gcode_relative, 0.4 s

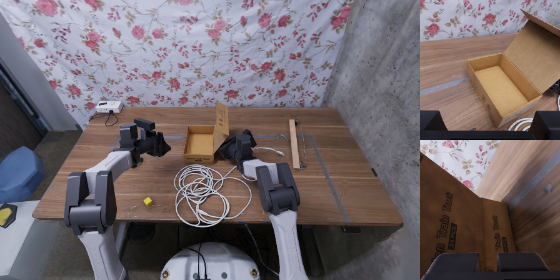R 609 -22 62, 82 49 -31, -7 -45 -89, 0. L 536 195 134, 74 -54 -40, -51 -84 20, 36. Camera -100 -29 837, 70 3 -71, 3 -100 -2

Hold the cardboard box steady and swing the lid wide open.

T1 G91 G1 X-0.7 Y0.4 Z-0.5 A0.0 B0.2 C0.2 S1.4
T2 G91 G1 X-3.4 Y46.3 Z-8.1 A5.0 B0.7 C-1.6 S44.8
